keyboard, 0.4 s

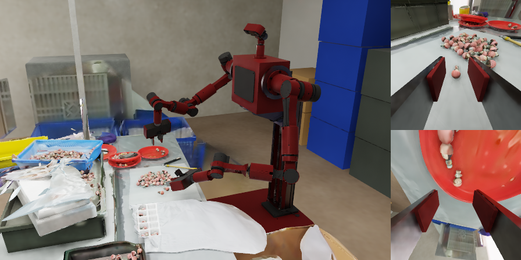R -237 800 1984, -9 92 39, -87 12 -48, 49. L -119 813 1488, -74 42 52, 57 0 82, 30. Camera 868, 0 34 94, 100 0 0

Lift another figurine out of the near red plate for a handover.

R> f10 w3 L> d3 r17 s1 x1
